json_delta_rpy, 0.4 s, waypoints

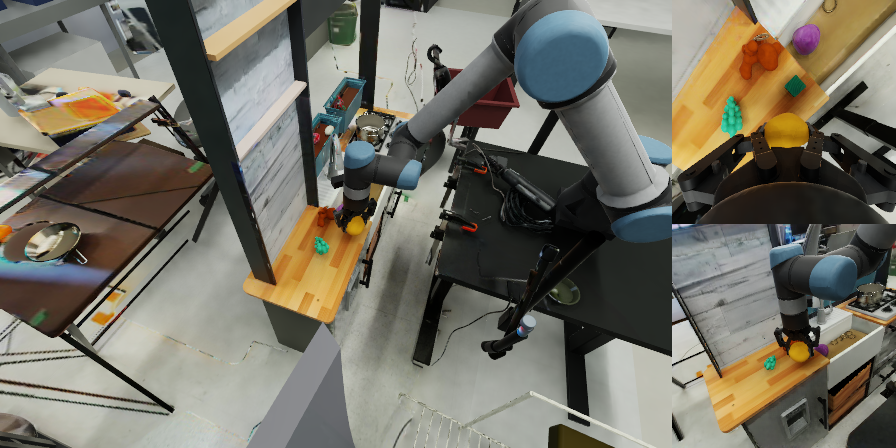R 599 221 73, 0 0 -100, -67 -75 0, 54. Camera 382 838 884, 26 -57 -78, -91 -42 0

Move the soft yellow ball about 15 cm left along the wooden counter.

{"arm": {"position": {"x": 0.7, "y": 142.7, "z": 3.4}, "rotation": {"roll": 0.0, "pitch": -0.1, "yaw": 0.0}, "grip": 0.16}}
